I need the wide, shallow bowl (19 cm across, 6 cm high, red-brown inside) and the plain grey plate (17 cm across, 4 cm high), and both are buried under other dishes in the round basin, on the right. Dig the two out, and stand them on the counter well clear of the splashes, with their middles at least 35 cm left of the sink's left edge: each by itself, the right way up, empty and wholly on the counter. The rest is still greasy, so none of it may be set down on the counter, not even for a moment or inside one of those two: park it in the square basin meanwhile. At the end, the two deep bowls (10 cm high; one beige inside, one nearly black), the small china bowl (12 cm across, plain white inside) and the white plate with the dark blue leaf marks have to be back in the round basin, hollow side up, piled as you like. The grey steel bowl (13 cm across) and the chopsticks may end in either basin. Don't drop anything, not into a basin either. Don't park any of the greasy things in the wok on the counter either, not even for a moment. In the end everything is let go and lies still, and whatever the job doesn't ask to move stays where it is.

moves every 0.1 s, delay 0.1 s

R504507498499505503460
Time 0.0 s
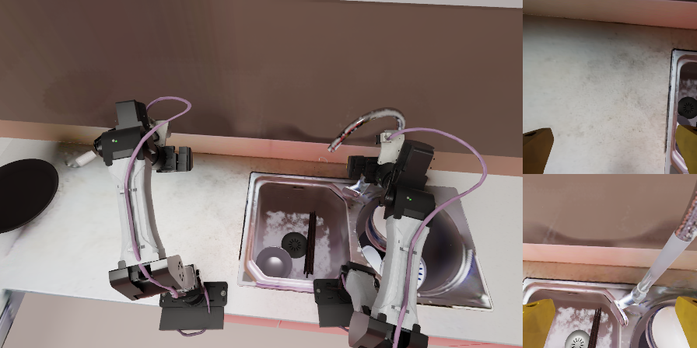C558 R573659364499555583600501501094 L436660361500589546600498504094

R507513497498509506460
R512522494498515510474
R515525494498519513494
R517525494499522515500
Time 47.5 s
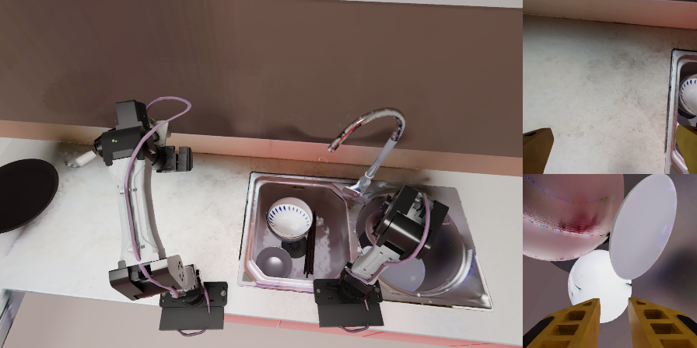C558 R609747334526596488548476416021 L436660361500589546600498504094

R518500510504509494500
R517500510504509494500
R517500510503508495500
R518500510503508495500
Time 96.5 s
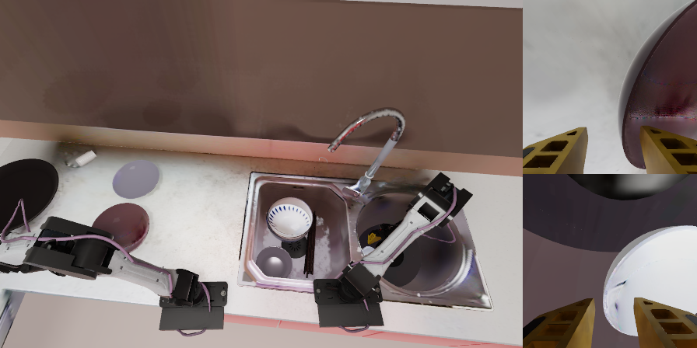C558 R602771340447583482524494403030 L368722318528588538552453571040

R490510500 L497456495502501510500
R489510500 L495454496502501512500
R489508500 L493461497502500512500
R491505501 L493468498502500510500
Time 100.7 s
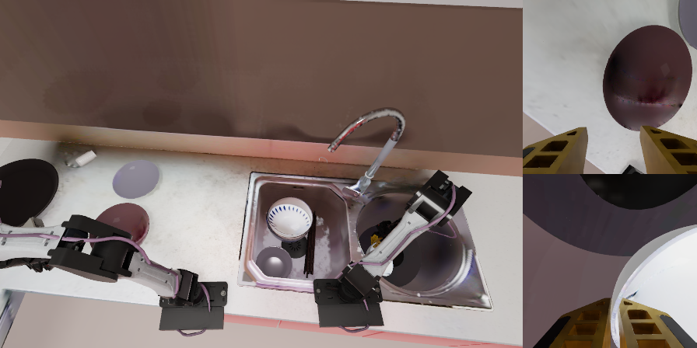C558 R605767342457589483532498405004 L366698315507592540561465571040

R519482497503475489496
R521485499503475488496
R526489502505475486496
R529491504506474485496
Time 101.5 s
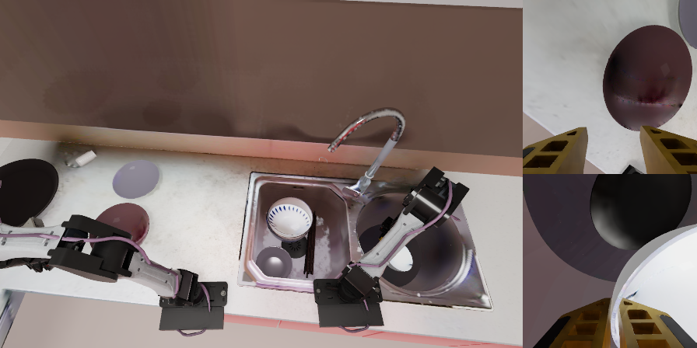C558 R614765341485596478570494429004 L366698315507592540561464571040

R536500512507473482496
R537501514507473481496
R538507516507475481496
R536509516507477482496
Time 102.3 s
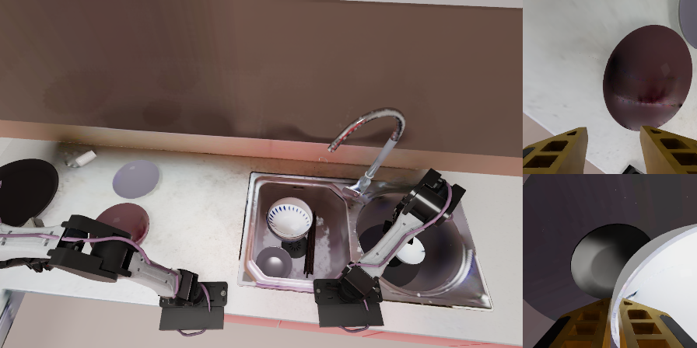C558 R625772344513598488591483461004 L366698315508592540561464571040

R514509506502496494496
R514507506502497494496
R513507505501498494496
R512508504501498495496
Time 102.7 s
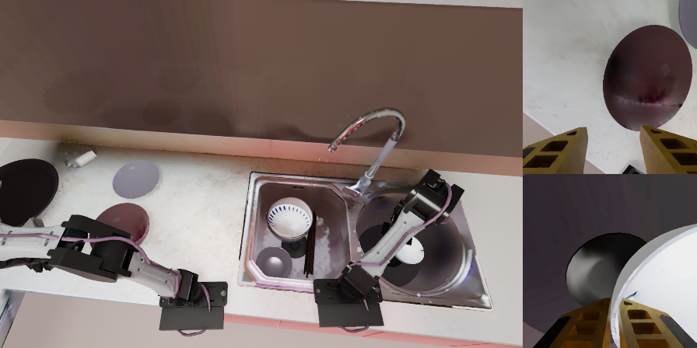C558 R626776345515598489592482464004 L366698315508592540561464571040

R511508504501499495496
R512504505501499495496
R510503505501499496496
R508502504501499497496
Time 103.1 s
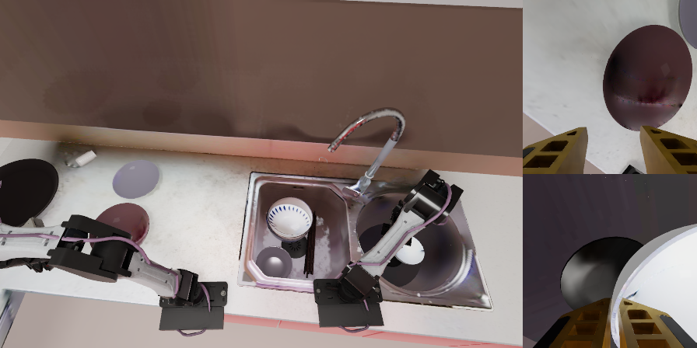C558 R626777345517598489591480465004 L366698315508592540561464571040

R508502504
R507502504
R507502504
R506502504
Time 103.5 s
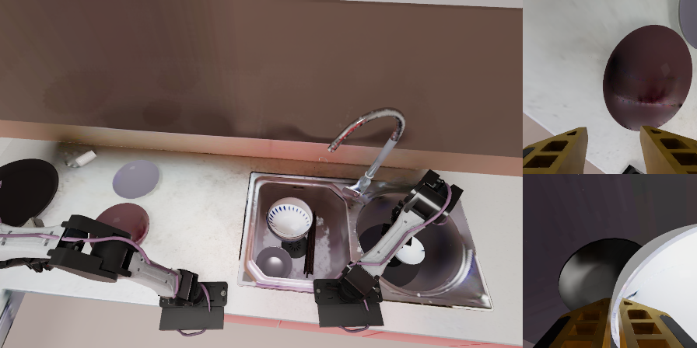C558 R627778345518598489591479465005 L366698315508592540561464571040

R505501504
R504501503
R503501503
R501501502
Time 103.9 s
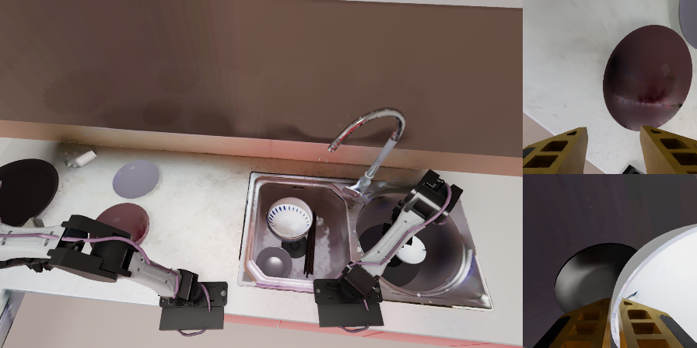C558 R628778346520597489591478466004 L366698315508592540561464571040

hold
hold
hold
R499501500500500501522
R499501500500500501522
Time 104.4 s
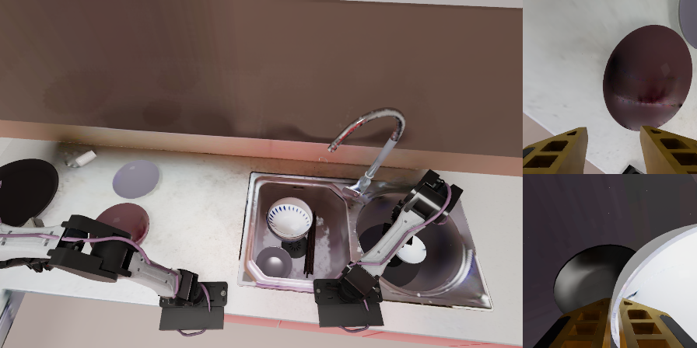C558 R628778346520597489591477466007 L366698315508592540561464571040

R499500500500500500517
R501497500
R501497500
R501497500
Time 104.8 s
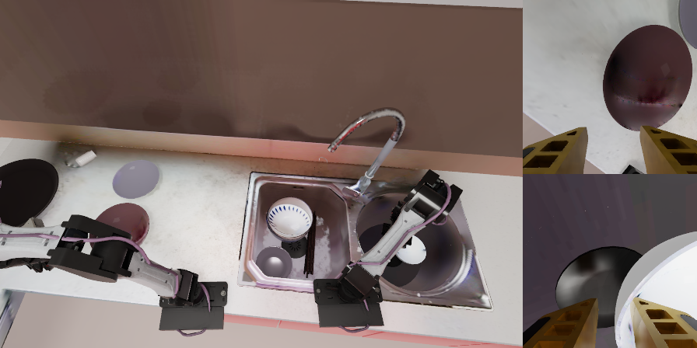C558 R628779346519598490592479466025 L366698315508592540561464571040

R498484502
R496471502
R488451499501497500500
R481438497501493500500
R469435489501486501500
R461439482500481502500
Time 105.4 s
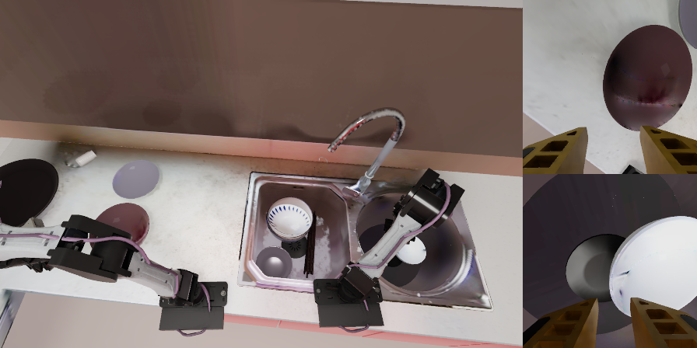C558 R626765346522597493592477469025 L366698315508592540561464571040

R454447476499476503500
R453452475499473504500
R453458476499471503500
R453462477499471503500
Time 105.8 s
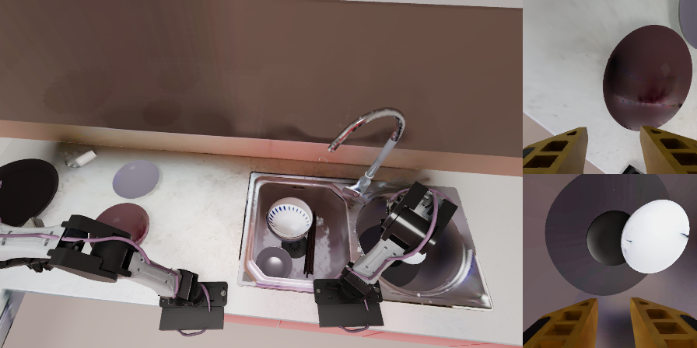C558 R614746340524597501597477489025 L366698315508592540561464571040

R451468479498470503500
R450472480498470503500
R449479483497471504500
R449483485497472504500
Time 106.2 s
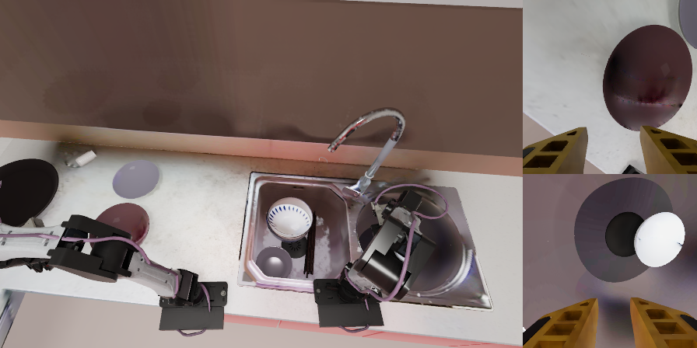C558 R602733335524596511595474516025 L366698315508592540561464571040

R461492488496479504500
R460496490496480504500
R457498492495479504500
R465498494497484503500
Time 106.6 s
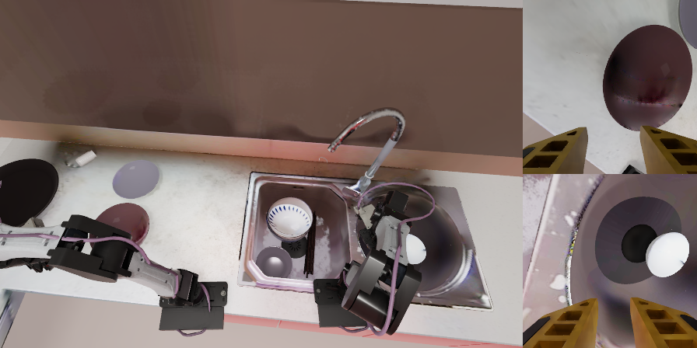C558 R590729333520597516588475540025 L366698315508592540561464571040

R464499496497484502500
R462501498497483502500
R467502498497486502500
R468502499498487501500
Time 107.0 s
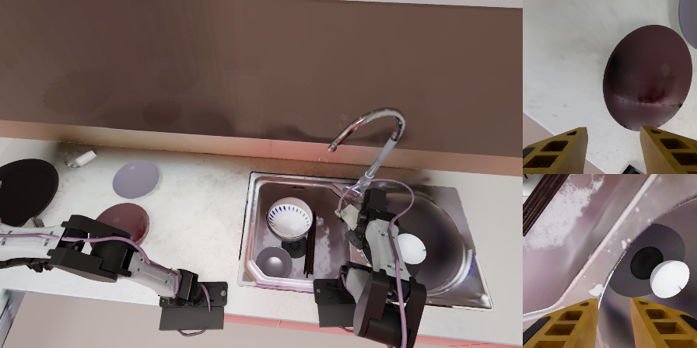C558 R578728335515597519576477560025 L366698315508592540561464571040

R466502500499487500500
R469502501499488500500
R470503501500489500500
R469503503500489499500
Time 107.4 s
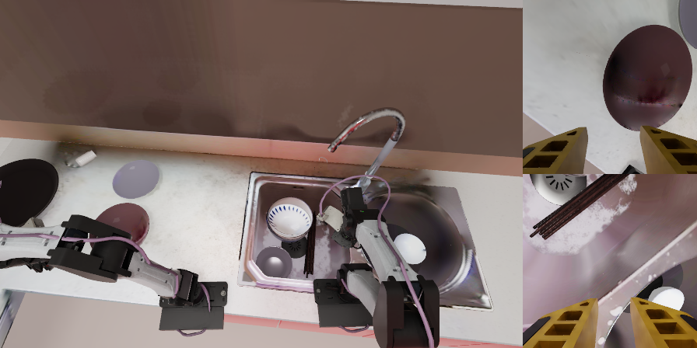C558 R567728336510597521563478574025 L366698315508592540561464571040

R471504503500489499500
R469504505500489499500
R467502510503489499500
R468500512504489499500
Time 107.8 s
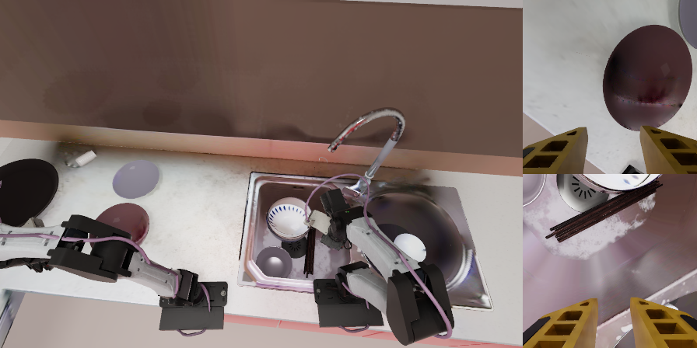C558 R557730335508598519549480585025 L366698315508592540561464571040

R465498516505489500500
R462496519507489501500
R462496518507489501500
R461497517507489501500
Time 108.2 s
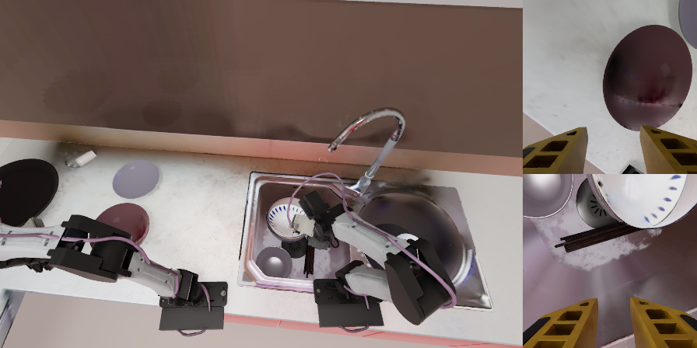C558 R545732336506598520532479592025 L366698315508592540561464571040

R464497517506490500500
R465497516506490500500
R470497514506492501500
R476496512506494501500
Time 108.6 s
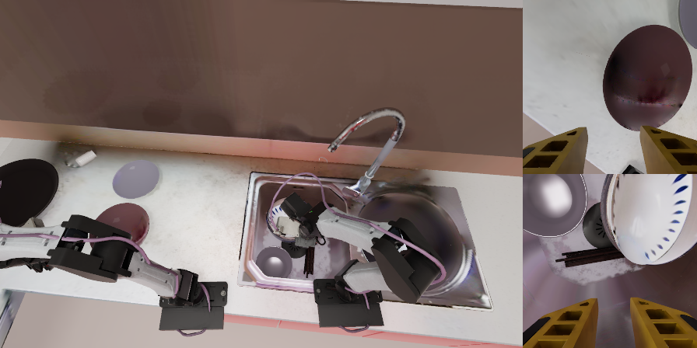C558 R534733338504597523518477596025 L366698315508592540561464571040

R480496511505496501500
R483496510505496501500
R485496509504497501500
R486496508504497501500
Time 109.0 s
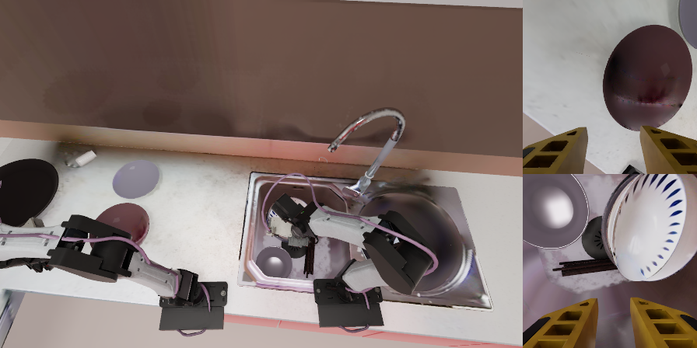C558 R529733340502597525512475596025 L366698315508592540561464571040

R486496508504497501500
R486496508504497501500
R487496508503497501500
R490496507503498501500
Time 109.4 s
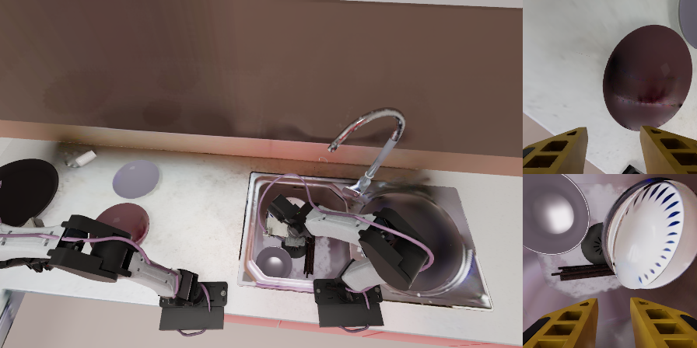C558 R526734340501597526509474596025 L366698315508592540561464571040

R493496506503499500500
R495496505503499500500
R496496505
R496496505
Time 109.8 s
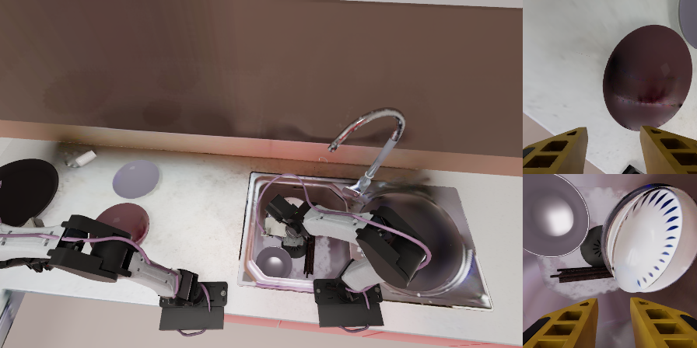C558 R525734340501596526507474596025 L366698315508592540561464571040

R496496505
R496496504
R497498503
R499499502
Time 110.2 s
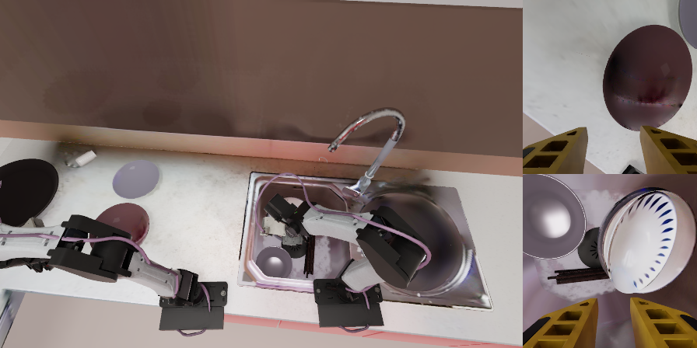C558 R524733341500596528507472596025 L366698315508592540561464571040

hold
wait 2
R501511500501501502500
R502522500503501503500
R504535502503501503500
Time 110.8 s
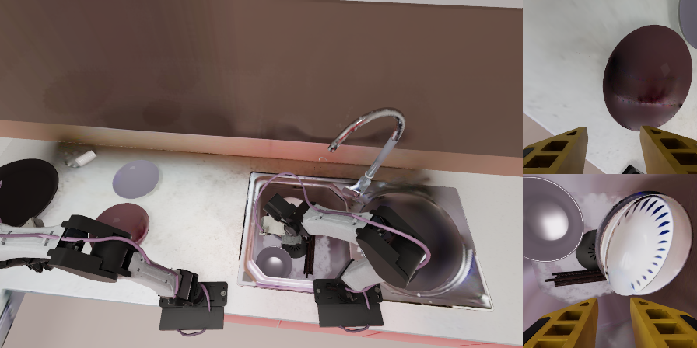C558 R523734342499595530507470595025 L366698315508592540561464571040

R505538504
R500528508502501503500
R497521511503500504500
R496517510503500504500
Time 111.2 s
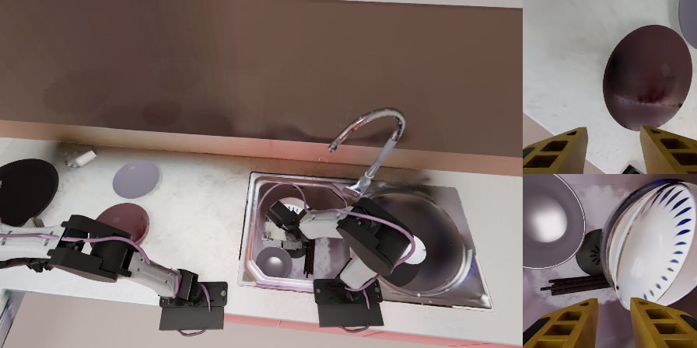C558 R525744343500595530508470595025 L366698315508592540561464571040

R499515505
R501515503
R502514502
R503514500
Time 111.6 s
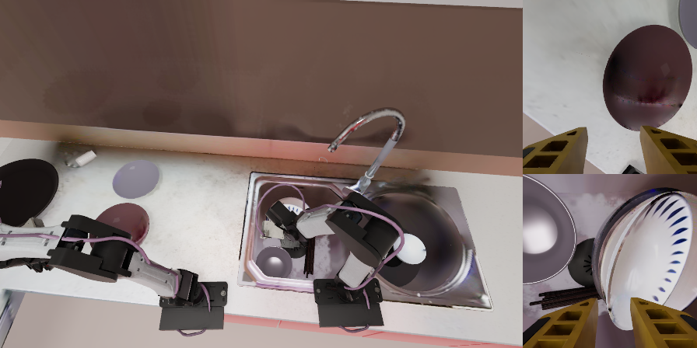C558 R523748346498595533509468594025 L366698315508592540561464571040

R503511498
R503510497
R504511498
R504512497
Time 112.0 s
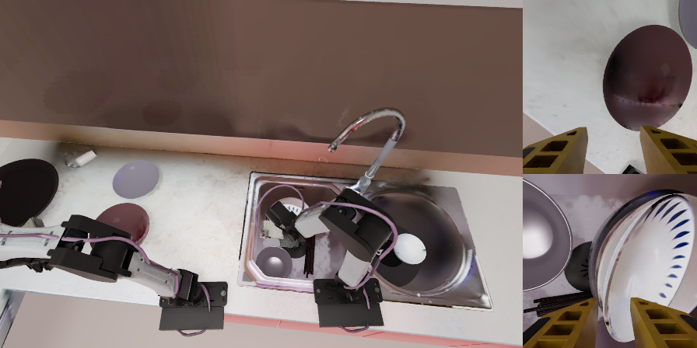C558 R523750347497594533509467594025 L366698315508592540561464571040

R505513497
R504510496
R505507495
R504505494
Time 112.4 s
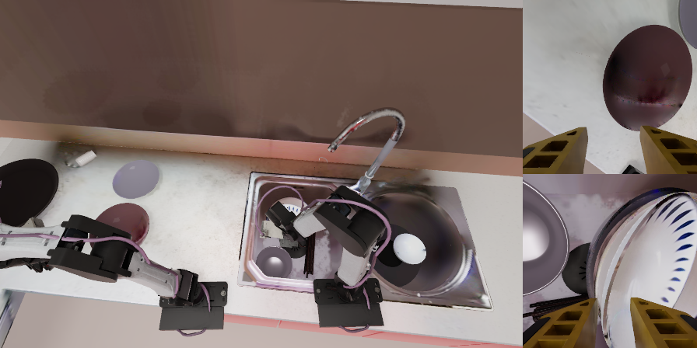C558 R523753348497594533509467594025 L366698315508592540561464571040

R505505494
R506505493
R506505493
R505504494
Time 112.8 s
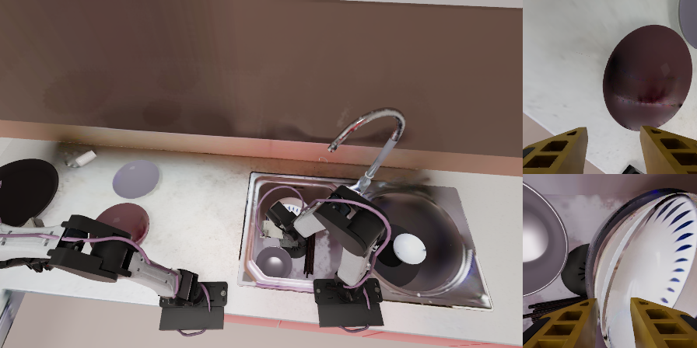C558 R523753348497594534509467594025 L366698315508592540561464571040

R502502496
R500501498
hold
hold
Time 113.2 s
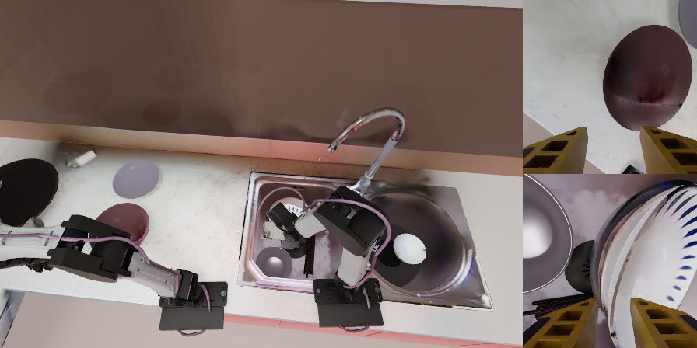C558 R524754347497595532509468594025 L366698315508592540561464571040

hold
R501501500500500500475
R501501500500500500475
R500500500500500500490
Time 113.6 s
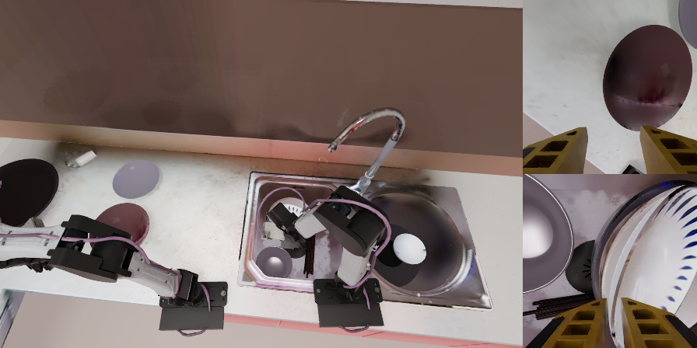C558 R524754346497595531509469595007 L366698315508592540561464571040

R499499502
R499499502
R499499502
R499491502
R499484503
R500476503
R499470506
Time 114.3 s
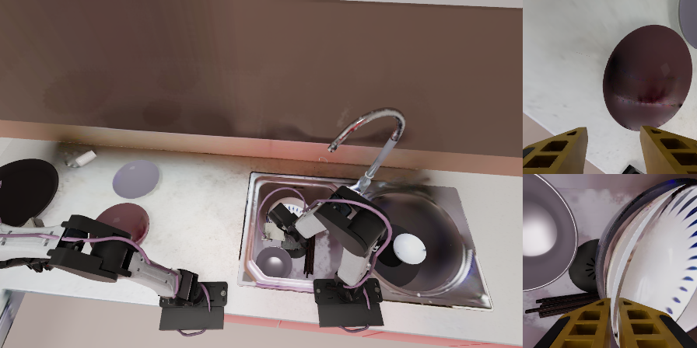C558 R524753345497595530508470595004 L366698315508592540561464571040

R500467507
R499466508503501500497
R501463506504502499497
R504459504505503499497
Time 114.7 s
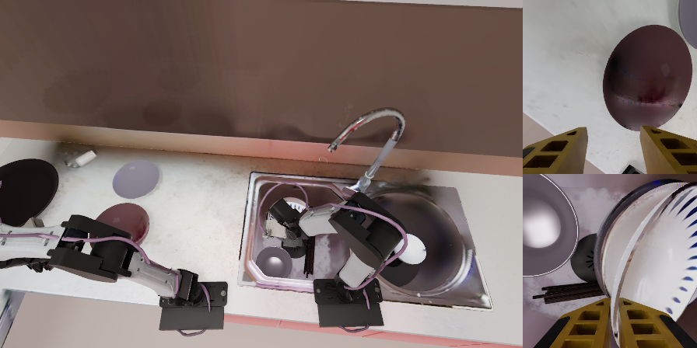C558 R525746345498596529508471595004 L366698315508592540561464571040

R510448501507505497497
R516438500508508496497
R523429497510511494497
R529425493510512493497
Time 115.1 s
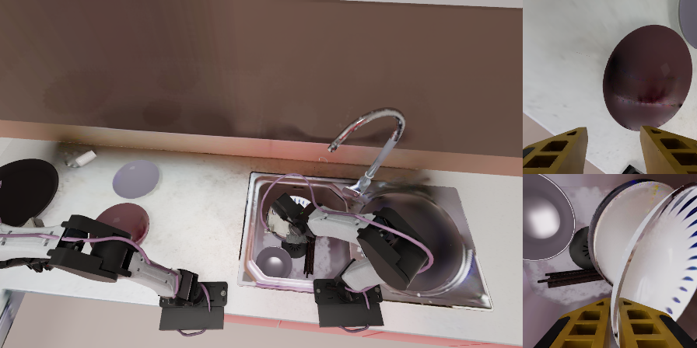C558 R527732344499595532511468594004 L366698315508592540561464571040

R538426488510514491497
R545428485510516490497
R553432483510519489497
R559435483510520489497
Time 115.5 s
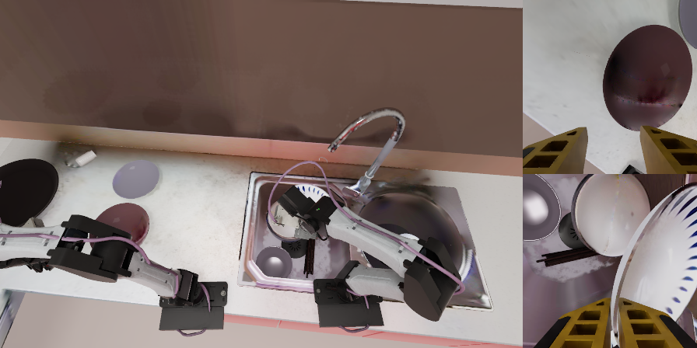C558 R535711341506591540520459589004 L366698315508592540561464571040

R560448485509520490497
R559459487508520491497
R557467488508520491497
R542474492507515493497
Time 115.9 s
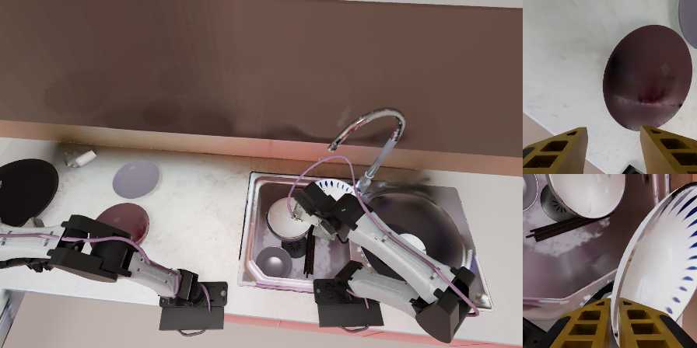C558 R550698337518589542532454583004 L366698315508592540561464571040

R541479495508515494497
R544483497508517494497
R547485497508518494497
R548494496506517493497
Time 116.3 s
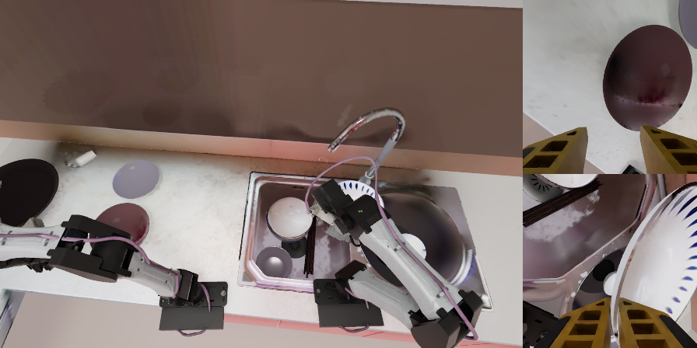C558 R562695335528587540546451574004 L366698315508592540561464571040

R547503496505516492497
R539505499504513492497
R535507504505511493497
R535509509506511494497
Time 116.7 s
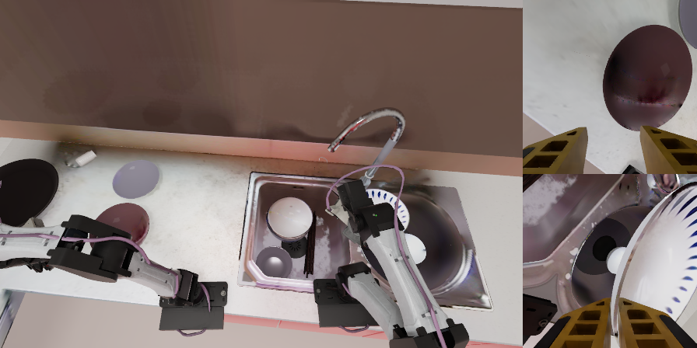C558 R576698331539587531558451564004 L366698315508592540561464571040

R534510510507511495497
R533512511507511495497
R532513514508510495497
R535516516509510495497
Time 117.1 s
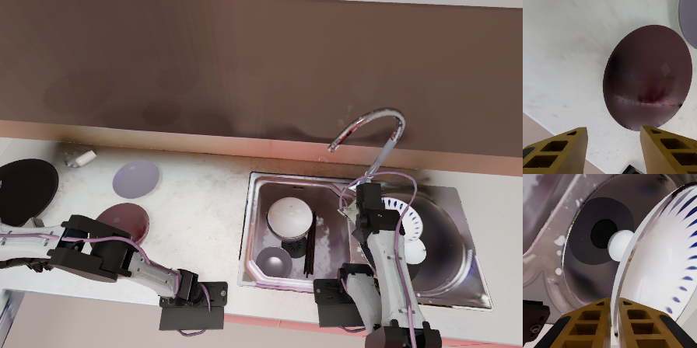C558 R586706330545586523567451555004 L366698315508592540561464571040

R528508516509507494497
R529508518509506494497
R531510520509507494497
R538515518510511493497
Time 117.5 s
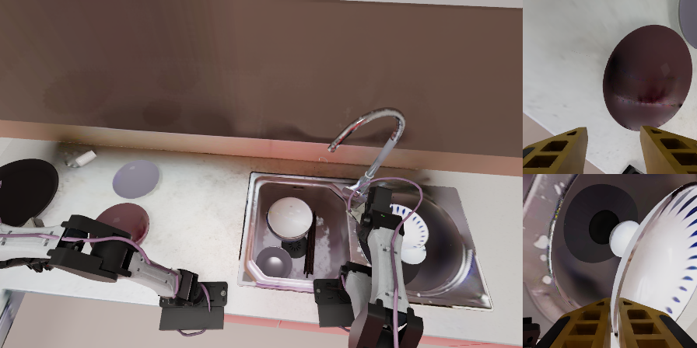C558 R593714330547587517573451548004 L366698315508592540561464571040

R530507516509507493497
R530506519510506492497
R534507522511507492497
R535511521510508492497
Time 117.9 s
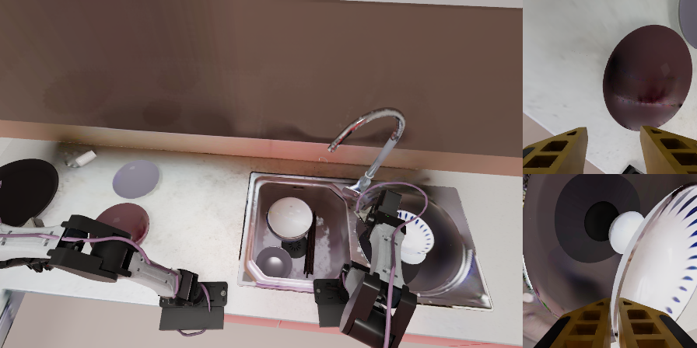C558 R600723331548587512577451541004 L366698315508592540561464571040

R537515519509510492497
R539515522511510491497
R538511523511509490497
R538510523512509489497
